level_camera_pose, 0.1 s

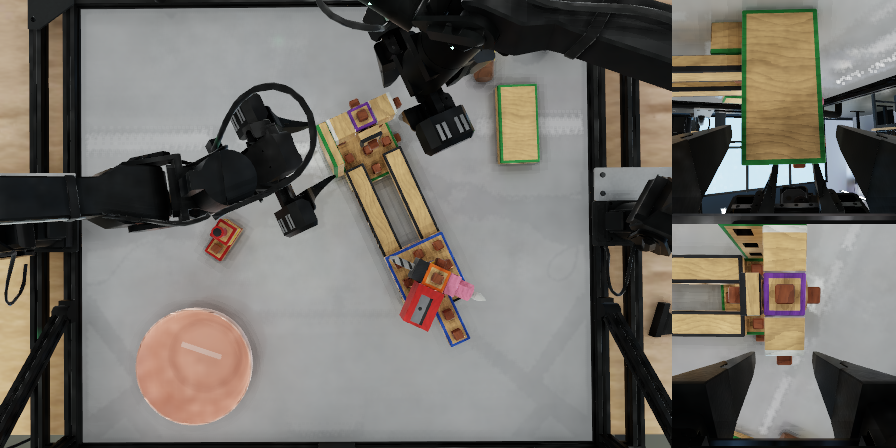R 77 576 173, -22 97 -10, -42 0 91, 44. L -32 608 106, 76 53 37, -42 -2 91, 76. Camera 716, -1 100 1, 100 1 0
R519644293478597490458500591044 L492652276576553537458498591076

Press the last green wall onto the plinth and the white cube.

R522643292481598494452496587046 L490650275577552537458499591077
